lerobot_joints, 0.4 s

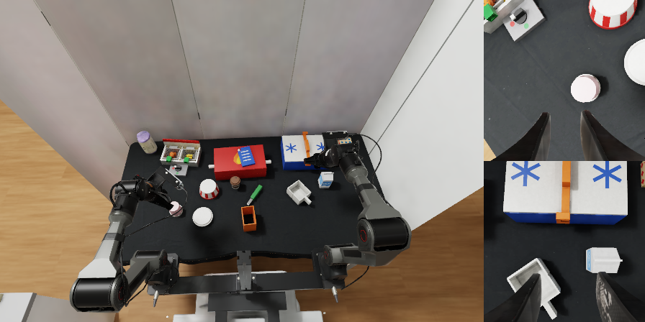R joints 3 77 -59 -3 49 3, 329 -300 222, 45 0 -89, 3 -100 1, 39. L joints -1 57 -42 -3 54 42, 225 296 216, 42 -4 -91, -61 -75 -25, 22. Camera -199 -4 1042, 55 1 -83, -3 -100 -3
{"right_j1.pos": 2.8, "right_j2.pos": 76.7, "right_j3.pos": -59.1, "right_j4.pos": -3.2, "right_j5.pos": 49.0, "right_j6.pos": 2.5, "right_grip.pos": 39, "left_j1.pos": -1.3, "left_j2.pos": 56.7, "left_j3.pos": -41.7, "left_j4.pos": -2.5, "left_j5.pos": 54.1, "left_j6.pos": 42.1, "left_grip.pos": 22}

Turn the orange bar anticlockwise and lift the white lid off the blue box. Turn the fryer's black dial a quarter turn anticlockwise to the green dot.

{"right_j1.pos": 2.3, "right_j2.pos": 90.6, "right_j3.pos": -71.6, "right_j4.pos": -3.1, "right_j5.pos": 51.0, "right_j6.pos": 3.0, "right_grip.pos": 38, "left_j1.pos": -1.0, "left_j2.pos": 68.9, "left_j3.pos": -48.8, "left_j4.pos": -2.4, "left_j5.pos": 53.4, "left_j6.pos": 50.8, "left_grip.pos": 22}
